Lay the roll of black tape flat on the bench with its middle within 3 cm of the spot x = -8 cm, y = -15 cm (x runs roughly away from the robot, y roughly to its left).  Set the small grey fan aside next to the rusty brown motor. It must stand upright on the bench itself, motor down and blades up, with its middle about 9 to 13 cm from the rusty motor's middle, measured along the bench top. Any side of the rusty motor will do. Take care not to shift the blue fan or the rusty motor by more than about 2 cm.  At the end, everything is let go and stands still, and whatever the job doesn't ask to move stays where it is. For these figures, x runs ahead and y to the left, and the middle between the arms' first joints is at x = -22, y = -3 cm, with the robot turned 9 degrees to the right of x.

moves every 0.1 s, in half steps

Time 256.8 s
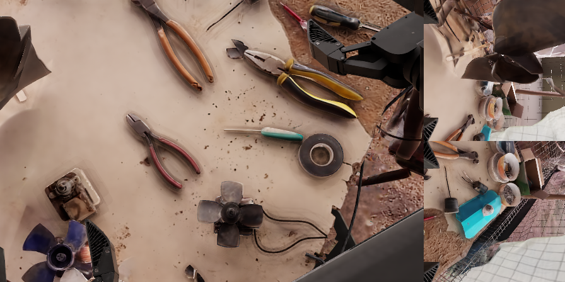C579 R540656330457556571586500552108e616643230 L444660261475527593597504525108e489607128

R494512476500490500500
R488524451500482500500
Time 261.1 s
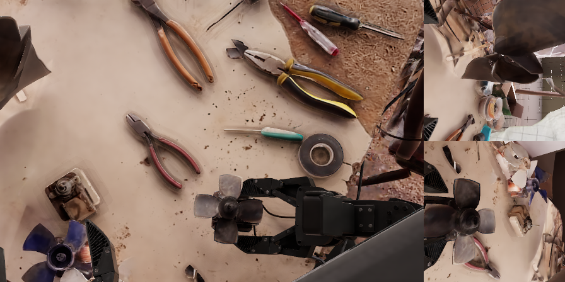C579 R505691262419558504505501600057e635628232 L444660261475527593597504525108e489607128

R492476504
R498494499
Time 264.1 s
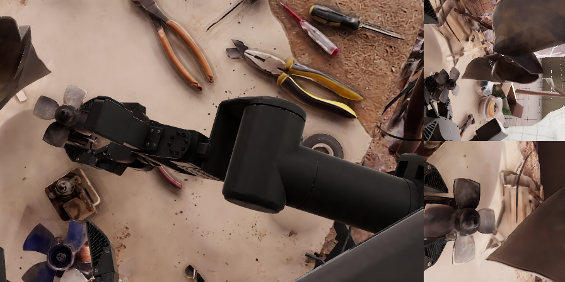C579 R445699296422558525531501595057e574654255 L444660261475527593597504525108e489607128

R500504506503498499519
R498500506502500501519
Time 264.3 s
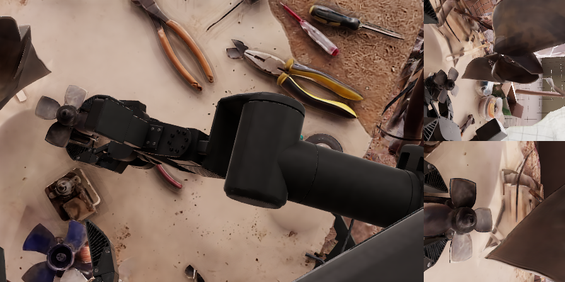C579 R445698297422557525530500595063e575653257 L444660261475527593597504525108e489607128

R500502500500500500517
R505510498501500498507
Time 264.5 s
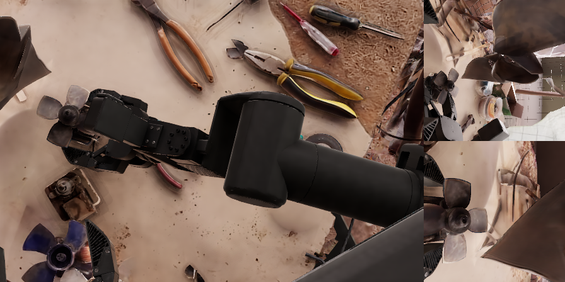C579 R444698297421556525530500595074e575653257 L444660261475527593597504525108e489607128

R505510498
R505512498
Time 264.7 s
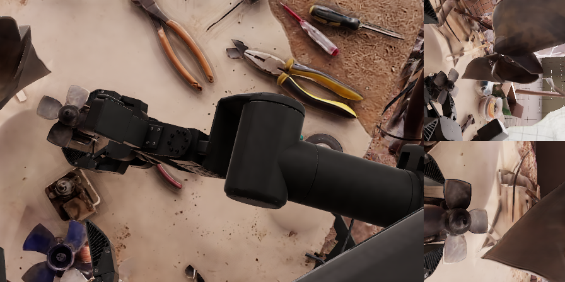C579 R444698297421556525530500595074e575653257 L444660261475527593597504525108e489607128

R504508500
R504506500
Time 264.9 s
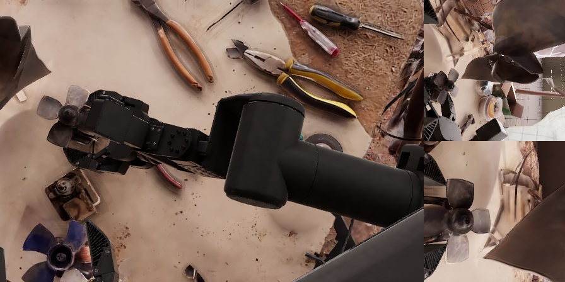C579 R445699297422557525530500595074e575653257 L444660261475527593597504525108e489607128

hold
hold
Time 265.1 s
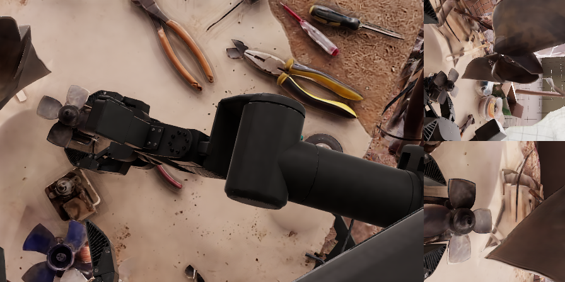C579 R445699297422557525530500595074e575653256 L444660261475527593597504525108e489607128

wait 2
R522484493
R544468486
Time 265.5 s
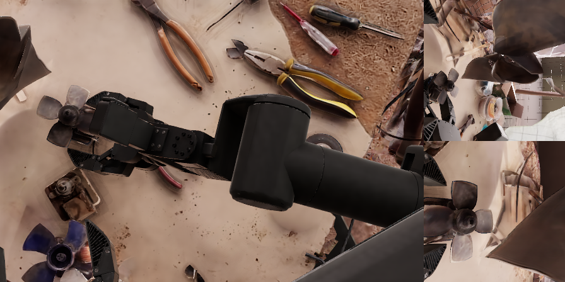C579 R448697296422557525530499595074e578653256 L444660261475527593597504525108e489607128

R573452480498502499500
R595442476497502497500e583492495
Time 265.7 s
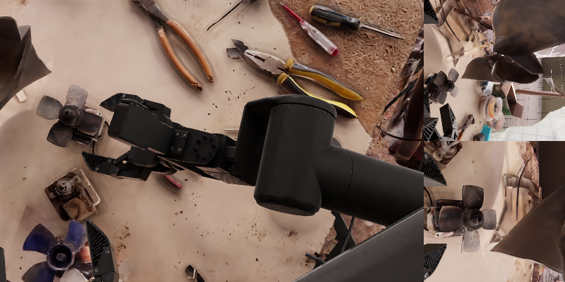C579 R453694294422558525531500595074e582653255 L444660261475527593597504525108e489607128

R606460480488514487500e555498480
R609478489481524476500
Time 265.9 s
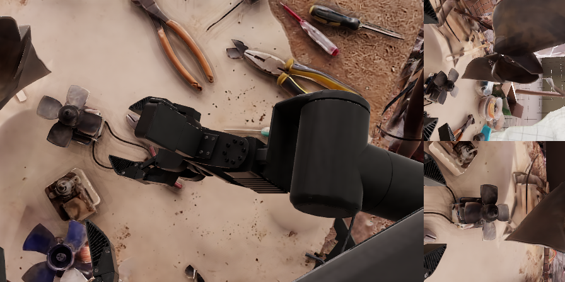C579 R468690292429565527537502593074e589653252 L444660261475527593597504525108e489607128

R606484491476528474500
R605484494475530476500
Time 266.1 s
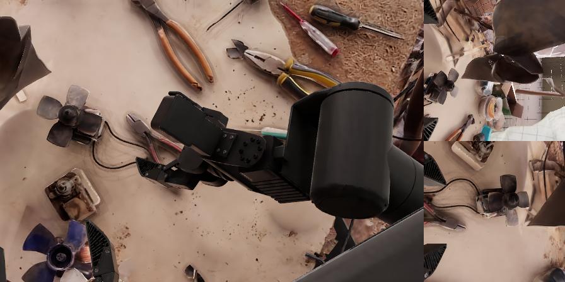C579 R479689290439575527546506589074e586654246 L444660261475527593597504525108e489607128

R607488495475530476506
R608490498476530474506
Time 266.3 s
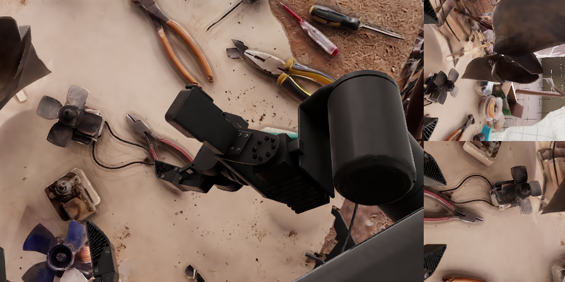C579 R486688290446579529555507583077e583655242 L444660261475527593597504525108e489607128

R633494503472534466507e561482593
R652494482459526461500e650432705
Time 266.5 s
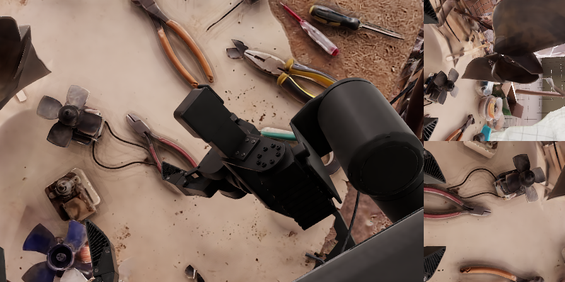C579 R489686287449581529561511578080e585654243 L444660261475527593597504525108e489607128

R693498504457530450500e704372790
R733510504449540436500e705326792
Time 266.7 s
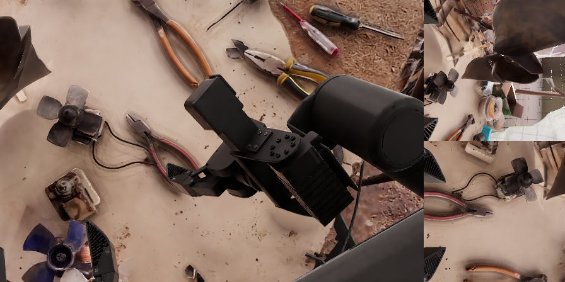C579 R493683285451584524563516576082e596649259 L444660261475527593597504525108e489607128

R767526506446548422500e681298751
R772528514451554420500e649296684
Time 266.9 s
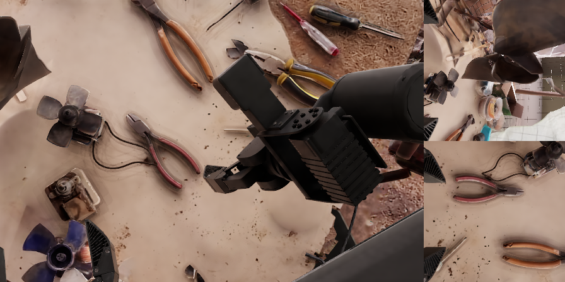C579 R513685283471595512575515565082e610635278 L444660261475527593597504525108e489607128

R726516518465548434505e606334610
R647500517481530459505e563392547
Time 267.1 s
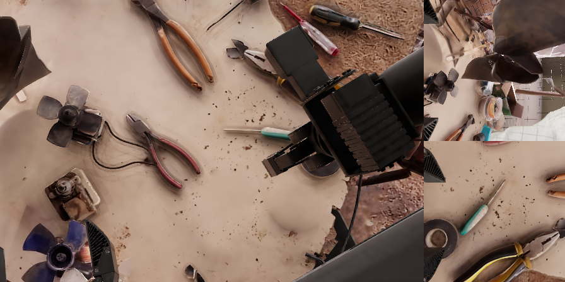C579 R534686285493600504586504551083e620620288 L444660261475527593597504525108e489607128

R571494503490514481505
R540494502493510489500
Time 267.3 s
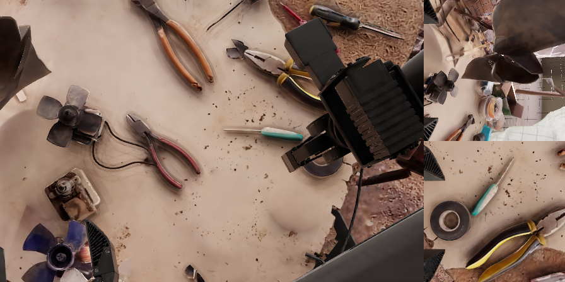C579 R540686285499600501588500547086e623616289 L444660261475527593597504525108e489607128

R518496498495504496500
R504498501e502486507
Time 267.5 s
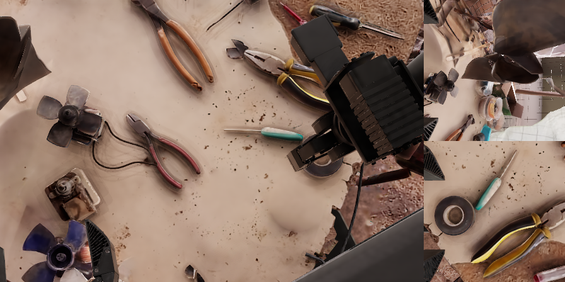C579 R542686285500600499589500545087e623614289 L444660261475527593597504525108e489607128

hold
hold
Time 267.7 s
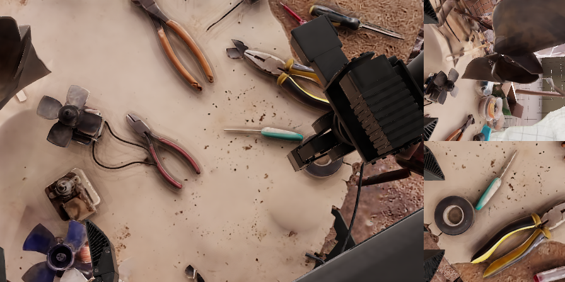C579 R542686285501600500589500546087e623613290 L444660261475527593597504525108e489607128

hold
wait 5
R501524496
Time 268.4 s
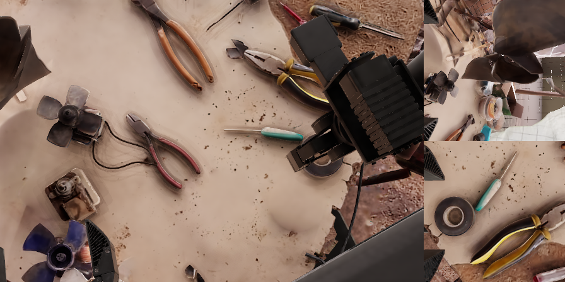C579 R542686285500600500589500546087e623614290 L444660261475527593597504525108e489607128

R502550494
R505564491
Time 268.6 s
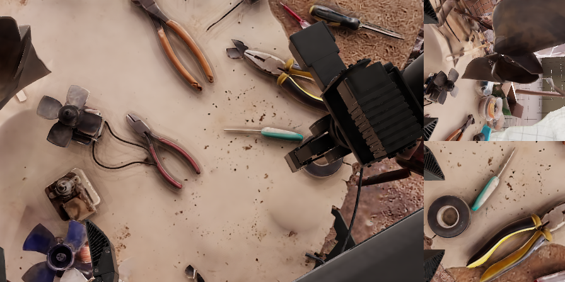C579 R542692285499600500589500546087e623615289 L444660261475527593597504525108e489607128

R504564491
R503554493e492504504
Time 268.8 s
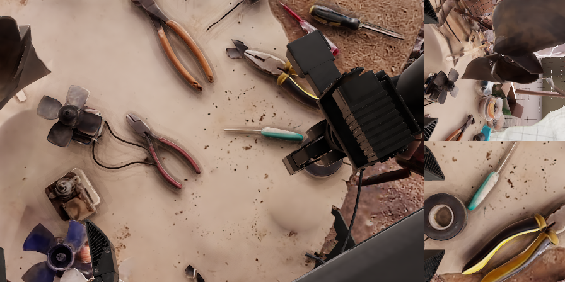C579 R542698284499600500589501546087e622616288 L444660261475527593597504525108e489607128

R503544493e493500508
R504528501
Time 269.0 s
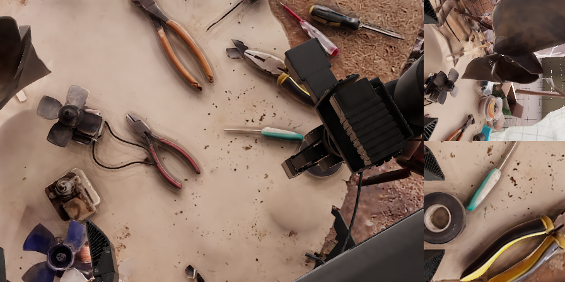C579 R542701284500600499589500546087e622616289 L444660261475527593597504525108e489607128

R502518501
R498508499502500501462
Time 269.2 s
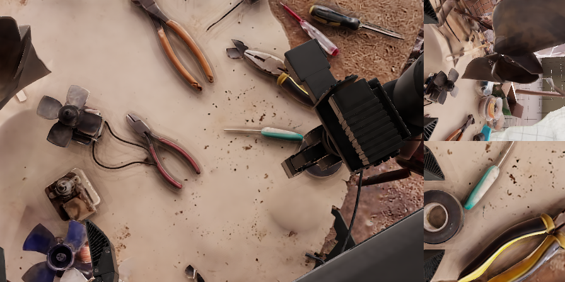C579 R542703285500600500589500545084e622617289 L444660261475527593597504525108e489607128

R499504497502500501462
R500502494500500500468
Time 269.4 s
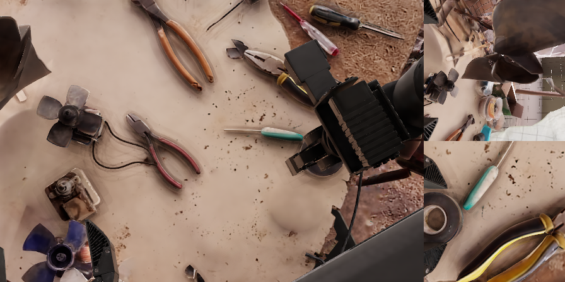C579 R542703284499600501589500545068e622617289 L444660261475527593597504525108e489607128

R501502496498500499482
R501502496498500499481
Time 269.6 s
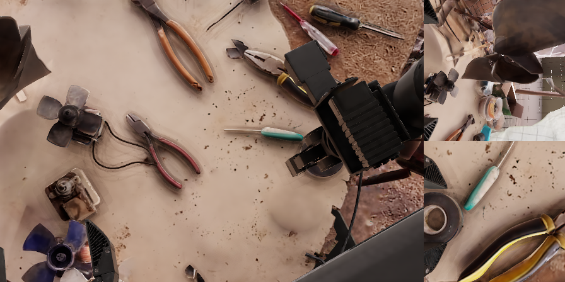C579 R542703284499600500589500545068e622617289 L444660261475527593597504525108e489607128

R501502498500500500481
R498470495
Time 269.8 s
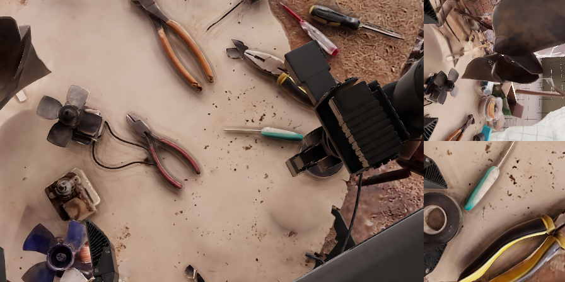C579 R542702284500600500589500545068e622616289 L444660261475527593597504525108e489607128

R495438490
R494452498
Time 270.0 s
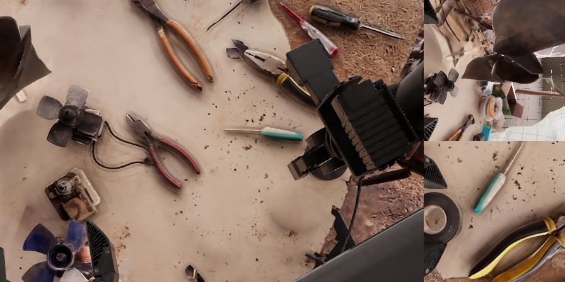C579 R542696282500600499589500545068e622615289 L444660261475527593597504525108e489607128

R496482505e498486510
R500496504e496490509
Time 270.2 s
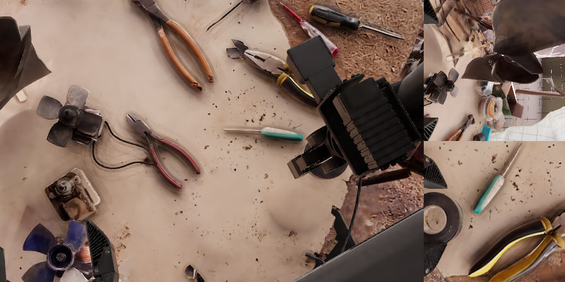C579 R542695283500600500589500545068e622614290 L444660261475527593597504525108e489607128

hold
hold
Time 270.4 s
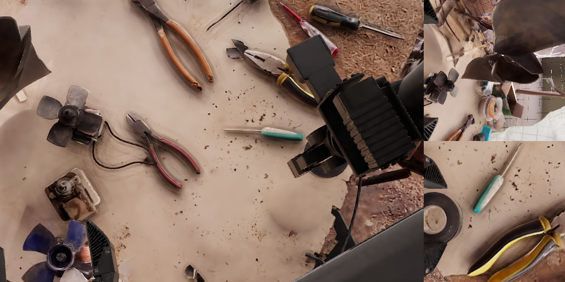C579 R542695283500600500589500545068e622614290 L444660261475527593597504525108e489607128

hold
hold
R491500484500490500490
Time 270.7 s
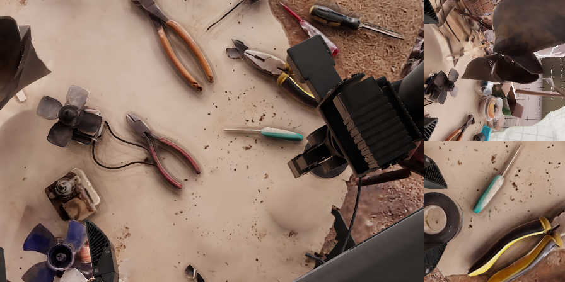C579 R542695283500600500589500545068e622614290 L444660261475527593597504525108e489607128

R482500468500480500490
R469500446498468499490
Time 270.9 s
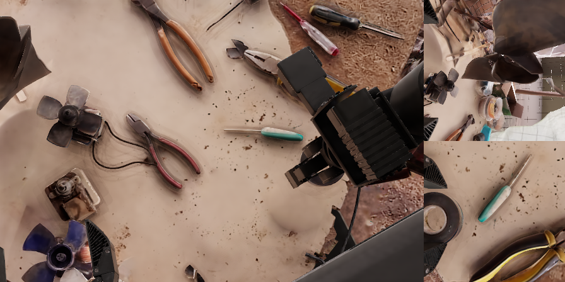C579 R540695279500600500584500554068e619616291 L444660261475527593597504525108e489607128

R462500435500462500490
R461502432500460500490e439522526
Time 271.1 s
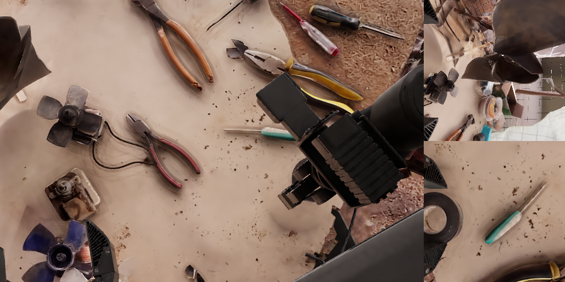C579 R536695272500600500576500565068e614620293 L444660261475527593597504525108e489607128

R466502436498460499490e437512532
R476514461500474500490
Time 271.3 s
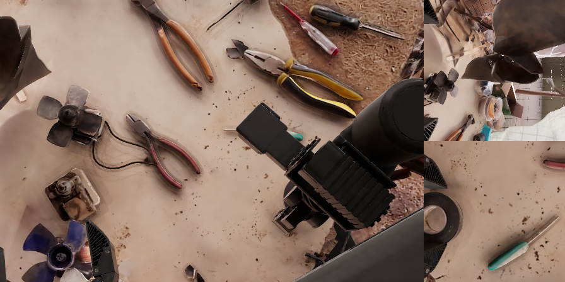C579 R533696266500600500568500574068e609621295 L444660261475527593597504525108e489607128

R485528477500488500490
R496530488
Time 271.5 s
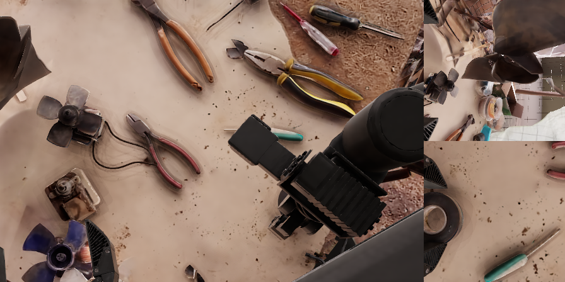C579 R532698265500600500566500575068e607622295 L444660261475527593597504525108e489607128

R499528491e486490516
R501522498e486482520
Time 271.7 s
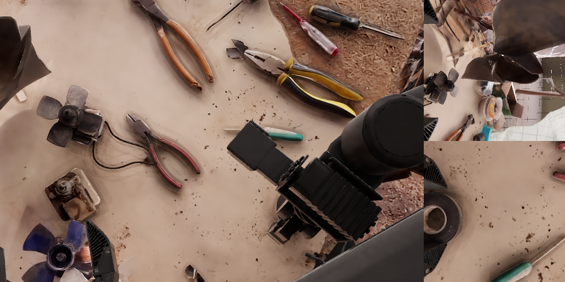C579 R532701263500600499565501576068e605622296 L444660261475527593597504525108e489607128

R502514507
R499510504
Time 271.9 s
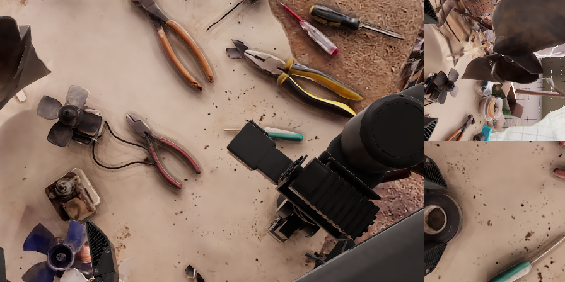C579 R532702264500600499565500576068e605621297 L444660261475527593597504525108e489607128

R498508499
R500504500e491490512
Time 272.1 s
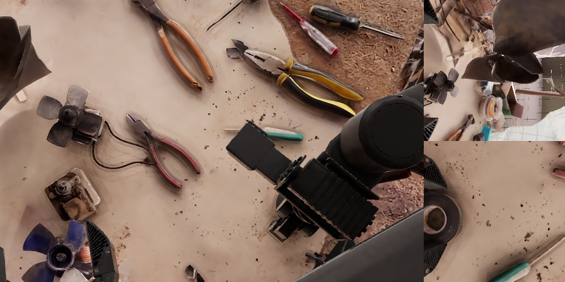C579 R531703264500600499565500576068e604621298 L444660261475527593597504525108e489607128

Re493488512
hold
